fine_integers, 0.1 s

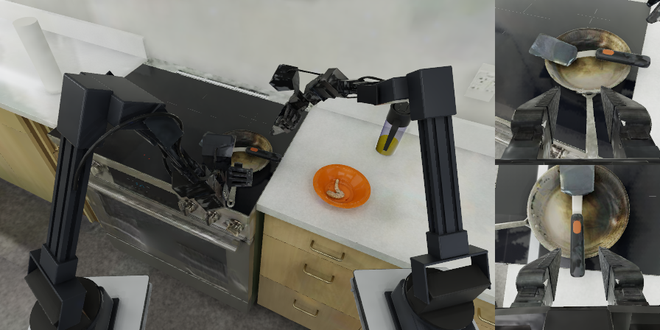R 544 -87 164, 23 56 -79, 92 -38 0, 44. L 401 51 164, 89 -11 -44, -12 -99 0, 46. Camera -199 24 795, 68 -3 -73, -3 -100 1
54442,-8684,16420,-22246,-14900,-7528,4404,40095,5143,16357,26071,-1654,16322,4550

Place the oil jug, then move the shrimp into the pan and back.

53967,-8726,16118,-22285,-14807,-7280,4464,40099,5154,16339,26072,-1629,16317,4596
